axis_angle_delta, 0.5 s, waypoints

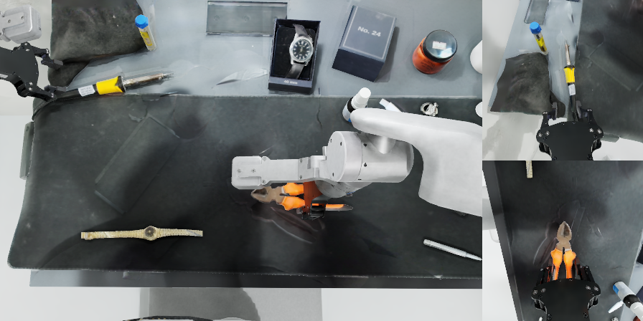R 286 -123 44, 0 19 -98, 100 1 0, 46. L 493 303 58, 11 -56 -82, -98 -19 0, 43. Camera 145 -24 858, 24 0 -97, -1 -100 -1

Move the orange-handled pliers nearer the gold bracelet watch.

right position: 3.2 16.9 -0.4; rotation: -0.01 0.04 -1.00 18.8; gripper: 0.1
left position: 0.0 0.0 0.0; gripper: 4.2
